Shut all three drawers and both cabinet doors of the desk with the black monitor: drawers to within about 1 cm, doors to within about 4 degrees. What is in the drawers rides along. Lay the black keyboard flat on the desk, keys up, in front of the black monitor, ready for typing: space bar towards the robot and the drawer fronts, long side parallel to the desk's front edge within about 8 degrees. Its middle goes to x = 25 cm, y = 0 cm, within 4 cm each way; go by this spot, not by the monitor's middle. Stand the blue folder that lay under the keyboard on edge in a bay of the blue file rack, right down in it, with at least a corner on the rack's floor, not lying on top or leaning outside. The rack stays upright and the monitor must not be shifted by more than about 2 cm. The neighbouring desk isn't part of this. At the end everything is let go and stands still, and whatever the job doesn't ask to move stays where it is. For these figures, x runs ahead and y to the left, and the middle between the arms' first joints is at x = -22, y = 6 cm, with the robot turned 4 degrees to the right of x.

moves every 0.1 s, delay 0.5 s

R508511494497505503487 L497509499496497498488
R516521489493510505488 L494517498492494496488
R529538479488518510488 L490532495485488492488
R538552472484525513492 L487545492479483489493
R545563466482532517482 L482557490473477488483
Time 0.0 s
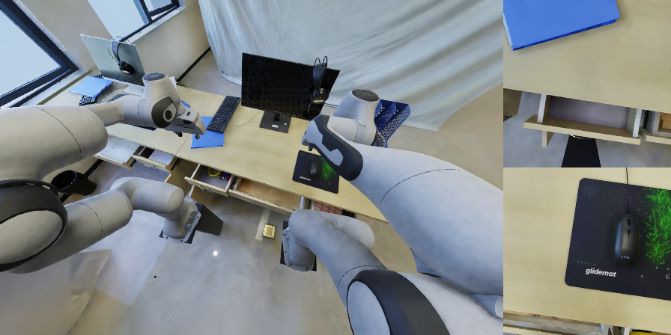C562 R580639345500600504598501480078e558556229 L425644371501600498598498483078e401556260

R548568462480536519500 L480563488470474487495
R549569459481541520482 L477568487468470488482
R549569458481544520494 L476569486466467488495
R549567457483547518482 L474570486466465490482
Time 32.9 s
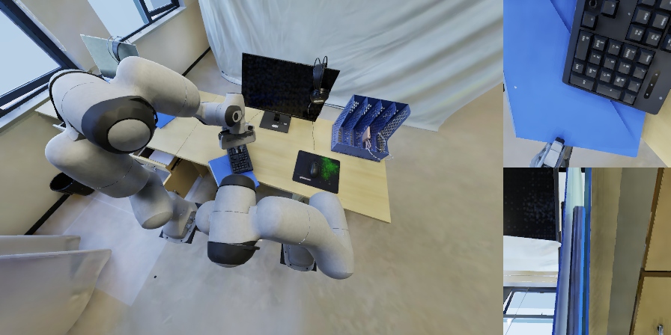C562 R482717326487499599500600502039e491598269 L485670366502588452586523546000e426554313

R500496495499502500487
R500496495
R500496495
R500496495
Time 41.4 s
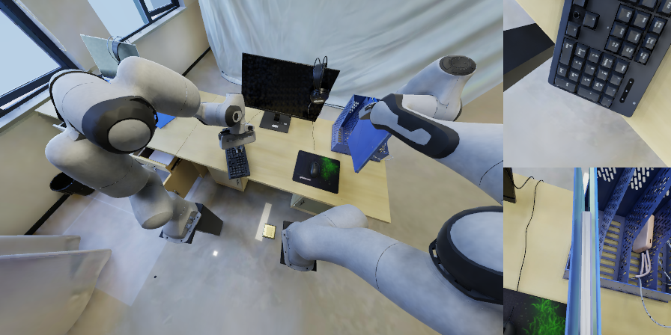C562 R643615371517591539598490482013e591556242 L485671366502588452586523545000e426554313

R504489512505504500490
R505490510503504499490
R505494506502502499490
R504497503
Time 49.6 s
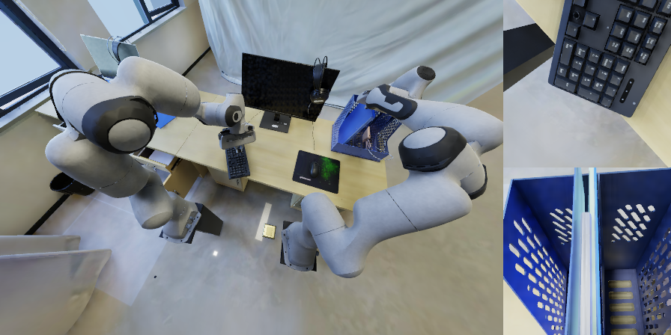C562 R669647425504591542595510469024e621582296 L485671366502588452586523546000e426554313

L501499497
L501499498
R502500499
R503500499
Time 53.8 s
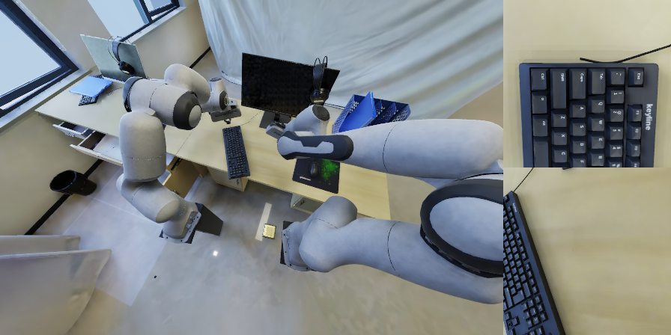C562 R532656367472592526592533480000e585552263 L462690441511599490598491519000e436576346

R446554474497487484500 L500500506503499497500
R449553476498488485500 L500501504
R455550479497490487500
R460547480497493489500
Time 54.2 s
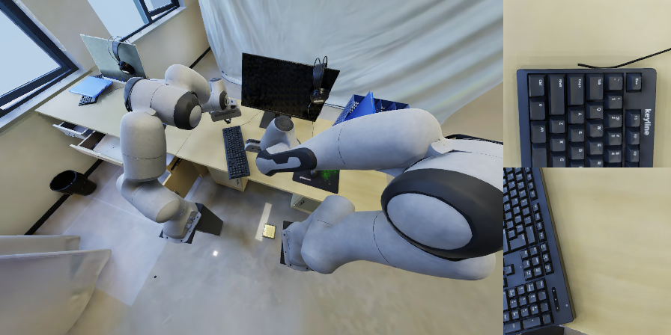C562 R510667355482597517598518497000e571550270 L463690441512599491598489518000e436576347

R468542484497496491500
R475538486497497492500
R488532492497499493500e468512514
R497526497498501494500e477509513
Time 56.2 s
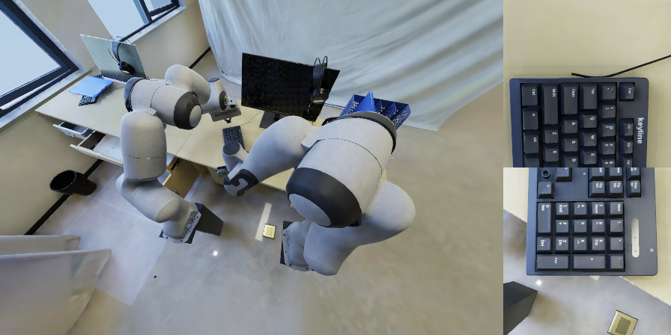C562 R482689341499600509598499518000e540555282 L463690443515599494597486519000e436577347

R502498498
R501508500 L497508508
R500518502 L495516518
R499528504 L493524527500501500500
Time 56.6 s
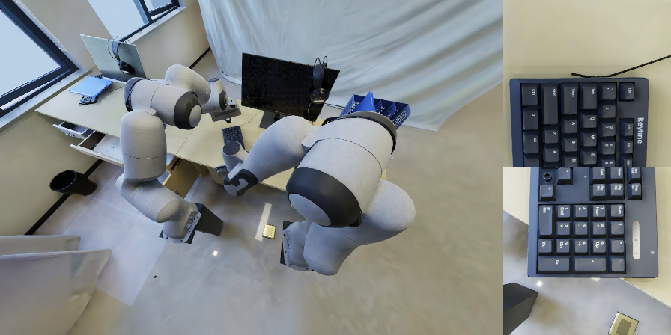C562 R482689341499600509598499518000e540556282 L463690443515599494597486519000e436577347

R498537506 L493530535
R496546505 L494538538
R494550505 L497542537
R492549505 L499542533
R491543506 L501536528
R491538508 L502530521
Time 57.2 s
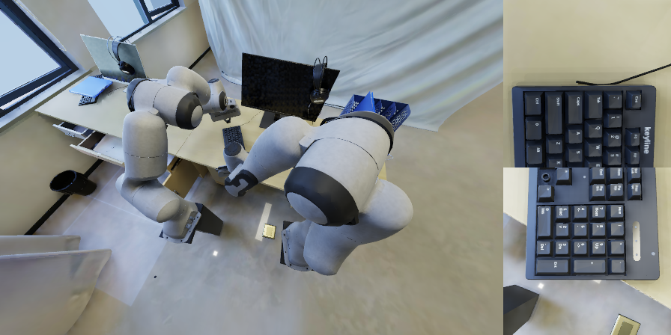C562 R483692342498599510598500518000e537557284 L461694447514599494597487519000e437581350

R492533509498499501500 L503524515
R493528509 L504519511
R494525509 L504515509
R494522508 L503512509
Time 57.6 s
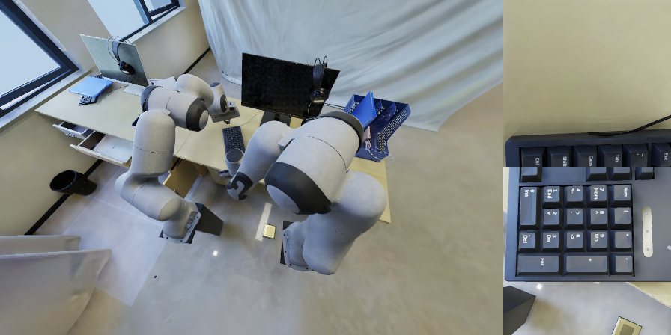C562 R483703341499599510598500518000e530562289 L458706454513599494597488519000e437591357

R494520506 L503511508
R493520505 L503511507
R494520505 L503512507
R494519505 L503510506
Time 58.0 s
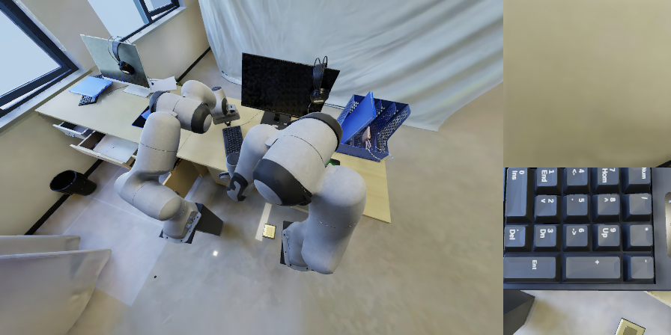C562 R482710342498600510598500518000e525566293 L459713456513599494598488519000e438597361

R495517506 L502509507
R495515505 L502507507
R496513505 L502505507
R496512505 L503504507
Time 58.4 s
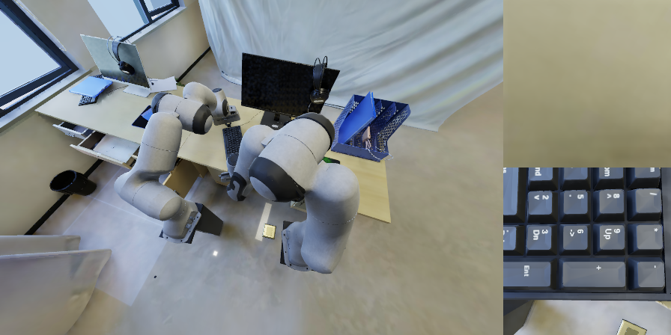C562 R482713343498600509598500518000e524568295 L459715457513599493598488519000e438599362

R496511505 L503503507
R495511505 L503502506
R495510504 L502502505
R496510504 L501502504
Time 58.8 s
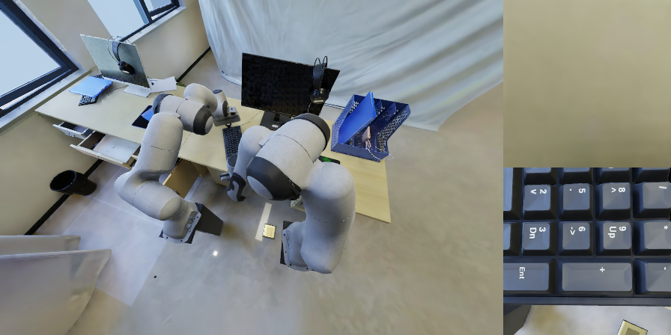C562 R482714343498600509598500518000e523570296 L459717457513599493598488519000e438600362

R498508503 L500501502
R499505502
hold
R500498500 L501499498
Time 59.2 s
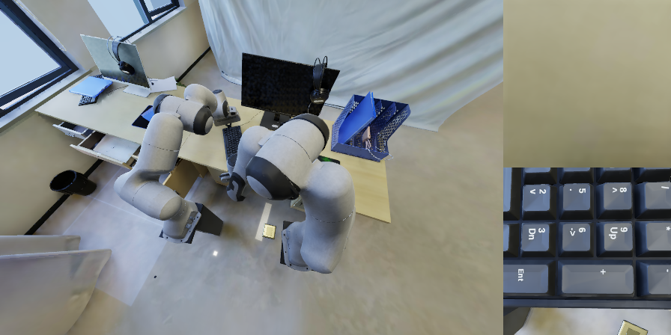C562 R481715343498600509598501519000e522571297 L459717458515599494597487518000e438601363

R500496500 L500499498
R501496499 L500499498
R501496499 L500499498
R501496499 L500499498
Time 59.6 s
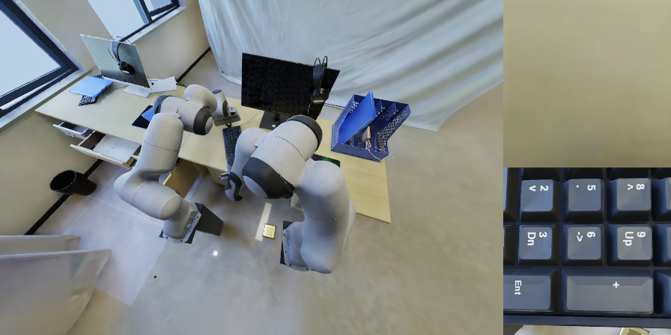C562 R481718344498600508598501519000e520573298 L459718459515599494597486518000e437602363

R501496499 L500499498
R501496499 L500499498
R501496499 L500499498
R501496499
R502497498
R502498498
R503499497
R503500497
R502500501 L500499497
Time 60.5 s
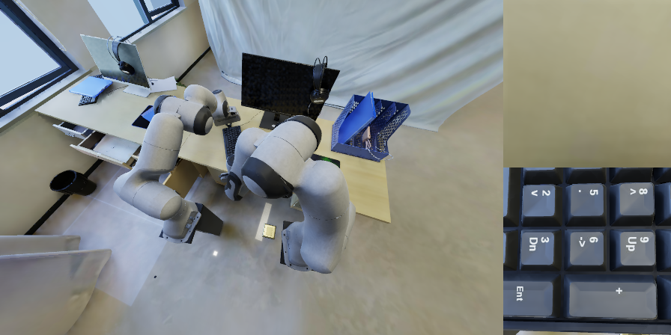C562 R480718344497600509598501519000e520573298 L459718459515599494597486518000e437602363

R500500504 L501499494
R499500506 L501499492
R498501508 L501499490
R497501508 L502499488
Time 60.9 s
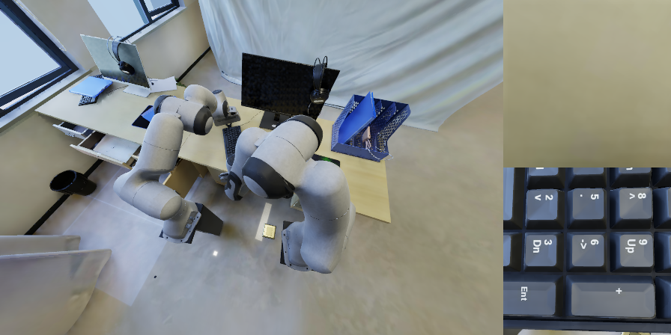C562 R480717344497600509598501519000e520572298 L459718459515599494597486518000e437602363

R496501509 L502499487
R494501510 L502499486
R493501511 L502499485
R493501512 L501499484
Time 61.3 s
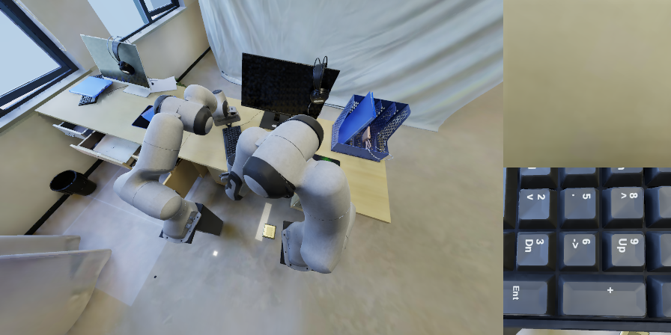C562 R481717345497600509598501519000e521572298 L459718458515599494597486518000e437602363

R492501514 L501499483
R492500518 L502500479
R491499522 L503500475
R490494524 L504500473
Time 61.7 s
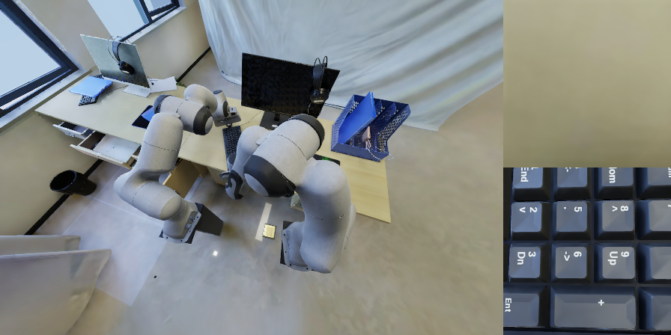C562 R482717346497600509598501519000e521572299 L460718457515599493597486518000e438601363

R490489526 L504500471
R492482526 L505493471497501500500
R495476527503500501500 L505486472497501500500
R501473529503498502500 L505482472497499500500
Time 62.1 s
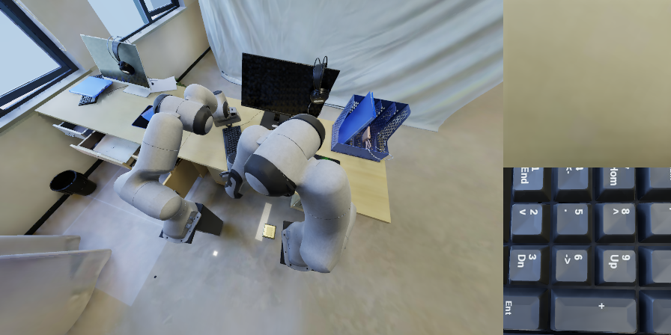C562 R482717346498600507598501519000e522572299 L460718457515599495597486519000e438600362

R508472529504495502500 L505482470496497500500
R520477529504492502500 L504487466496493500500
R527482528504490502500 L505493463495490500500
R535486528504487503500 L505497460496487500500
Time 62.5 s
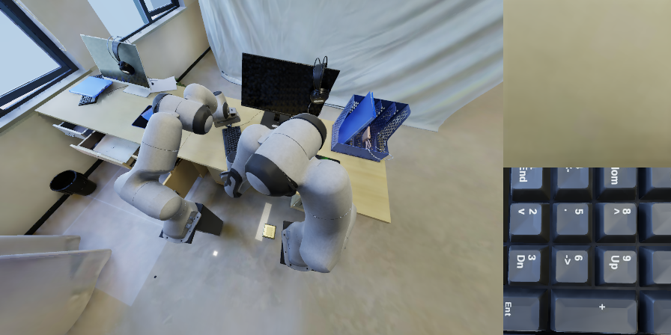C562 R482715345500600505598499520000e524570298 L459716456515599497597485519000e438598361

R538488529505485503500 L506499458496485501500
R526488529506488504500 L506499462496489501500
R526488530507488504500 L507498460496488501500
R525488530507487504500 L507497459497487500500
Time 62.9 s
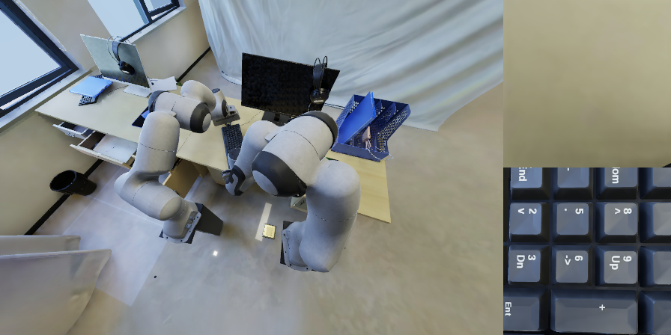C562 R487712346500600504597499525000e528567298 L459712455517599498596485524000e438595360

R521488530507488504500 L507497461497487500500
R526488532507486504500 L508496458497486500500
R528488533507485504500 L509495457497485500500
R524487532507486504500 L510495458497487500500
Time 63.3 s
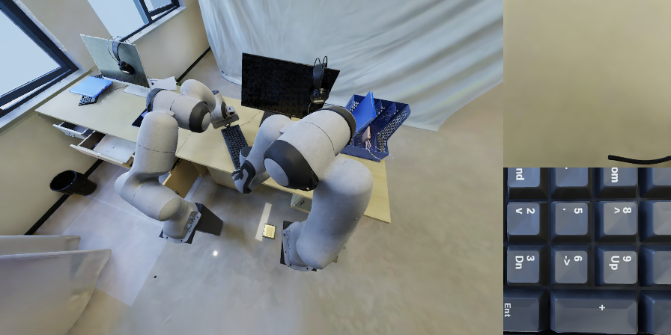C562 R501711347500600501593500537000e535565300 L458712451517599499592485536000e438592358

R526488533507485504500 L512495456497486500500
R526488534507484504500 L513494455498485500500
R521488533507486504500 L513494458498486500500
R522489535507485504500 L515494456498486500500
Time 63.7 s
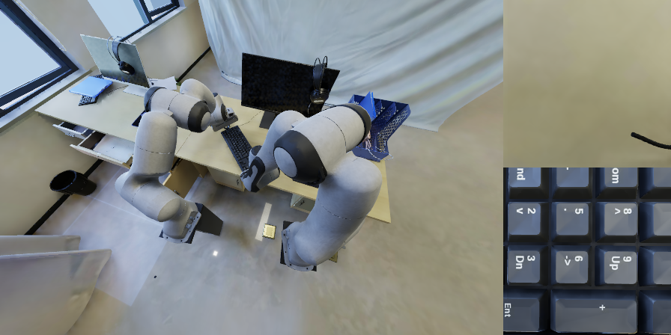C562 R512712348499600501587501549000e542564303 L457713446517599501586485549000e439589355

R523489535507483504500 L517493454498485500500
R517490534507485504500 L517493457498486500500
R519490535507484503500 L519492455498485499500
R520491536507483503500 L521491453499484499500
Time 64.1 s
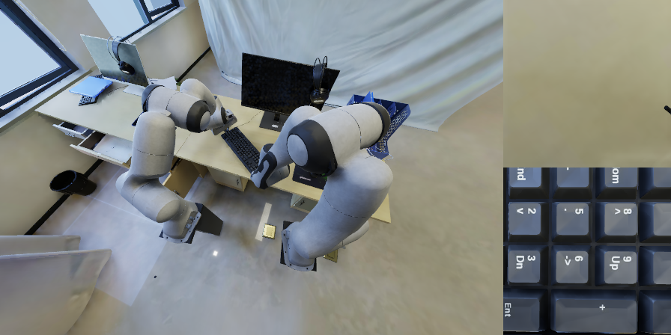C562 R527711351497600500578502562000e551563305 L457713439516599503577485562000e441585352

R512491533506485502500 L520491458499487499500
R514492535506484502500 L522490456499485499500
R516494538505482502500 L524490455499484499500
R517495540505481502500 L525489454499483499500
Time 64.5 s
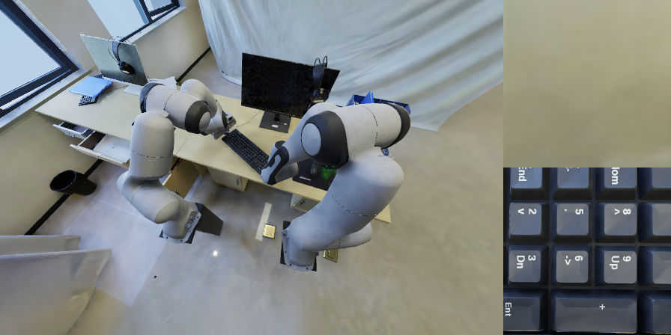C562 R539711355495600500569504572000e560562307 L457713432515599505568486572000e442582348

R518496542504481502500 L527489452499483499500
R514498541504482501500 L528488455500484499500
R508501538503483501500 L528488458500485498500
R501504535503485502500 L527488463500487498500
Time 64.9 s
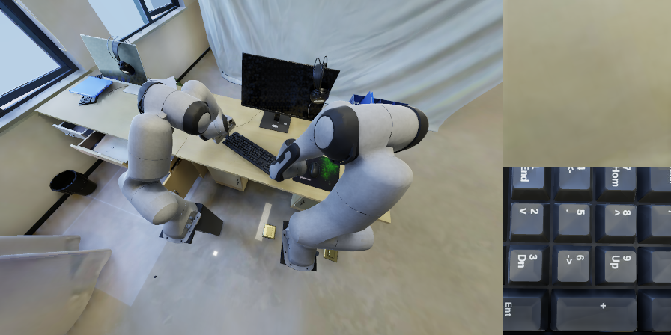C562 R548710358494600501560503580000e567562307 L458713426515599506558486580000e444579345

R496506532502486502500 L526488466500489498500
R492508529502488502500 L526488471501490498500
R489509527501489502500 L526487474501491498500
R486509525501491502500 L526487477501493498500
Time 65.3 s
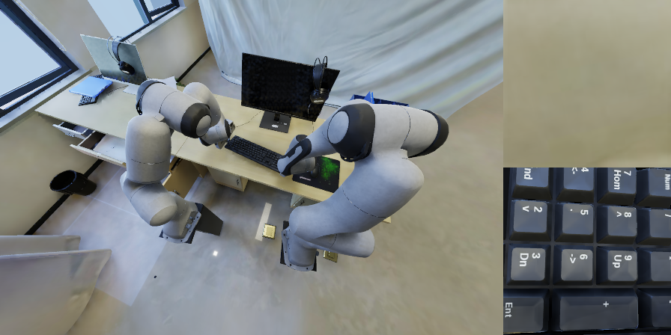C562 R561708364494600501546502589000e574562306 L461713416513599508545487588000e446576340

R484508524501492503500 L526487480501494498500
R482510522501493503500 L525489482501495498500
R480511521502494502500 L525491484501496497500
R479514519502495502500 L525494486501497497500
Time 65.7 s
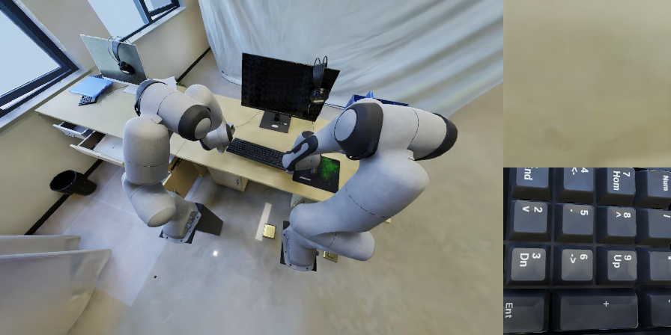C562 R566708368494600501538501593000e578563306 L462713410512599509536488592000e447575337

R478516517501495502500 L524496487501498497500
R480519515501496502500 L522499488501498498500
R482521514501496502500 L520502490
R487521513502496502500 L514504493e496501504
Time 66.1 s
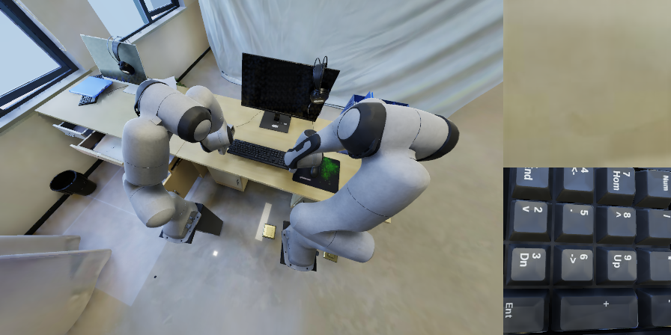C562 R569708370493600501534501594000e580564307 L463713408511599509532488594000e448574336

R492520512502496502500 L509506496e494502508
R496517511503497502500 L502506499
R501515509503497501500 L496505502
R506509508502497501500 L492499504
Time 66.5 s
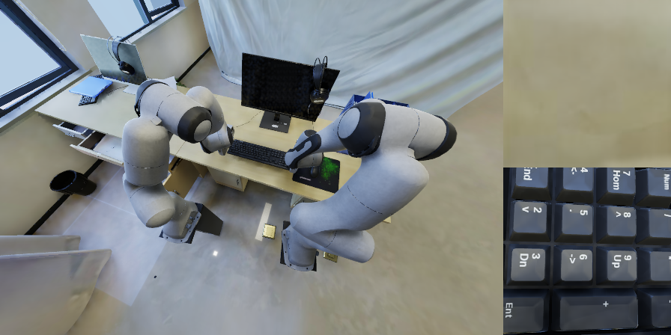C562 R569710370493600500533502594000e581565309 L463713407511599509530488595000e448574336

R511504506 L487494506
R514493504 L486482507503501500500
R514483503 L485472507
R512468502 L487457505
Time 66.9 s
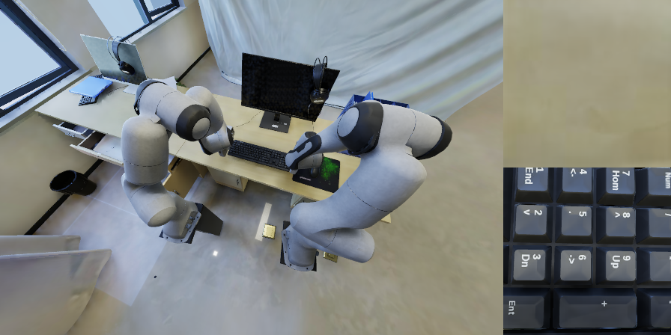C562 R570713370492600501532502595000e583567310 L463715405513599508529489595000e446574337

R510456500 L488446501
R507442498500500498540 L493435495500501500540
R505434495500500498540 L498428490500500500540
R504433493499500497540 L508428484500500500540
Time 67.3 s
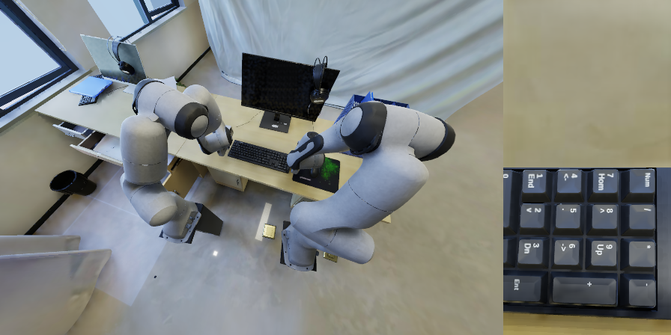C562 R573710371490600502530501595000e585565307 L460712408513599510529487595000e444572336

R504434492499500497540 L515431481500500500540
R503447494499500496533 L520446479500499500531
R502458496500500497519 L521459480500499500518
R501476497 L513477483
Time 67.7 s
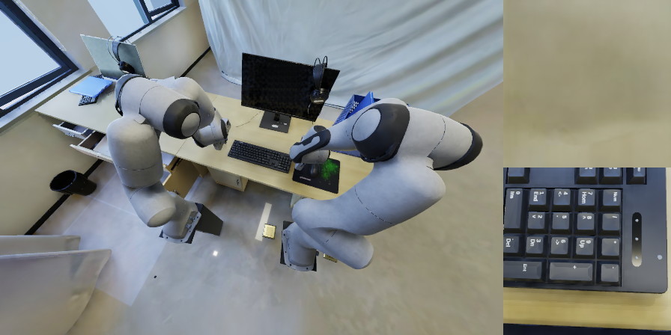C562 R575697372488599503530501596030e582560298 L458698412513599510530486594030e439565330

R501489498 L505490488
R500497500 L499497492
L496499494
R498500503 L496499495
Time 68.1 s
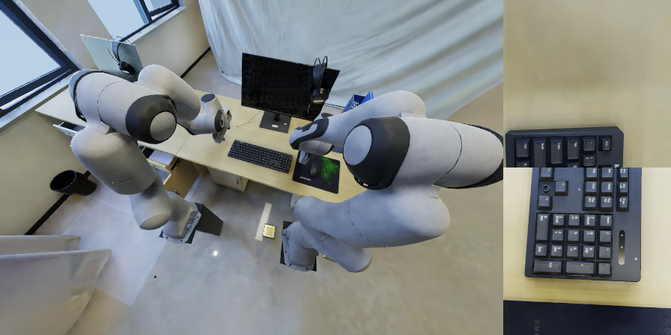C562 R575680371491600502529501596076e570552285 L464680409514598511530486594077e431557319

R498499504 L497498496
R498499504 L499497496
R498499504 L500497497
R498499504 L500497498
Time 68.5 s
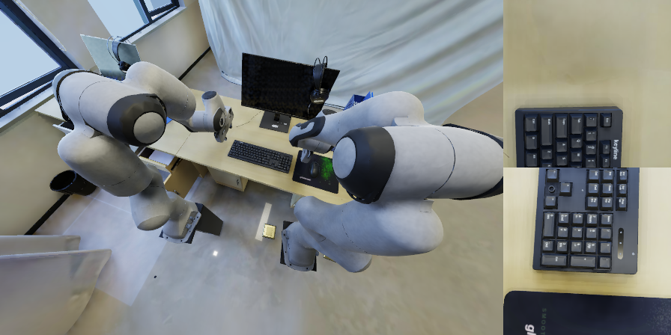C562 R576677370492600502529500596076e564551281 L466678407514598510530486594077e428555316

R499499504 L500498499
R499500503
R499500502
R499501502
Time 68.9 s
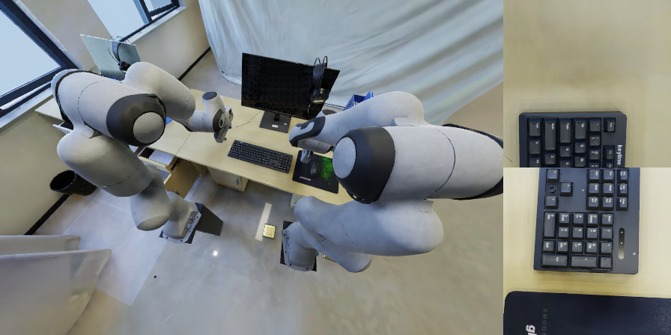C562 R576677370492600502529500596076e564551281 L465678406513599510530487595077e428555316

R499502501
R498502501
R499502501
hold
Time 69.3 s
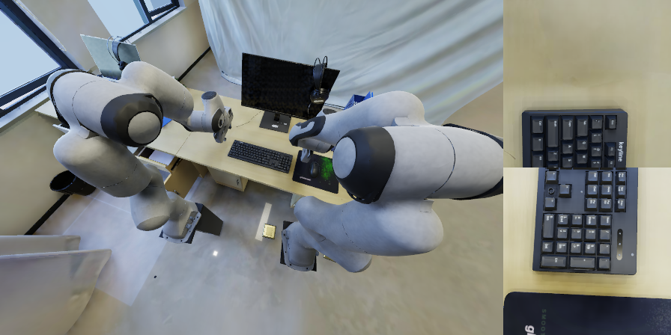C562 R576677370492600502529500596076e564551281 L465677405513599510530486594077e427555316

hold
hold
hold
hold
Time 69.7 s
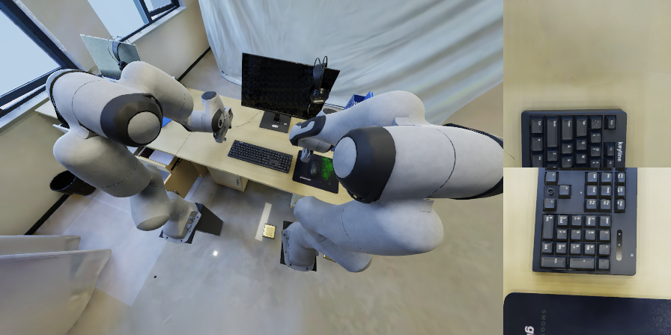C562 R576677370491600502529501596076e565551281 L465677405513599511530486594077e427555316

hold
hold
hold
hold
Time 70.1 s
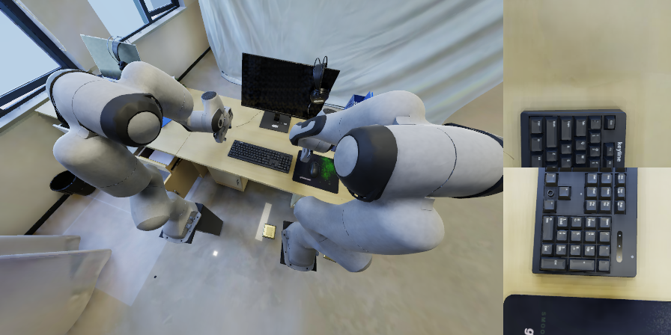C562 R576677371491600502529501596076e565551281 L465677405513599511530486594077e427555316

hold
hold
hold
hold
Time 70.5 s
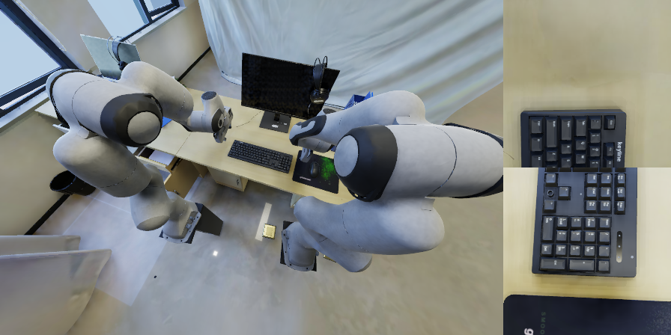C562 R576677371491600502529501596076e565551281 L465677405513599511530486594077e427555316

hold
hold
hold
hold
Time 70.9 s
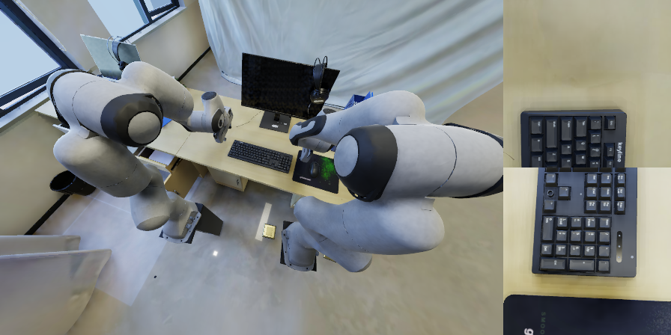C562 R576677371491600502529501596076e565551281 L465677405513599511530486594077e427555316

done
